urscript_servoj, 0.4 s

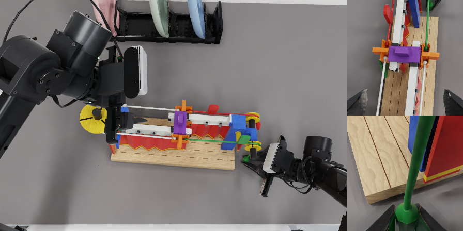R joints -18 84 25 -15 -57 -74, 246 -228 24, 34 73 -58, 91 -41 1, 16. L joints -35 92 114 -80 24 50, 265 47 319, 15 -58 -80, -99 -4 -16, 59. Camera -5 9 853, 42 -4 -91, 0 -100 4
servoj([-0.3092, 1.4580, 0.4372, -0.2556, -1.0020, -1.2910]) # right
rq_move(208) # right
servoj([-0.6122, 1.6095, 1.9826, -1.3920, 0.4159, 0.8779]) # left
rq_move(79) # left

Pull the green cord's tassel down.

servoj([-0.3101, 1.4543, 0.4294, -0.2476, -0.9739, -1.2703]) # right
rq_move(255) # right
rq_move(77) # left
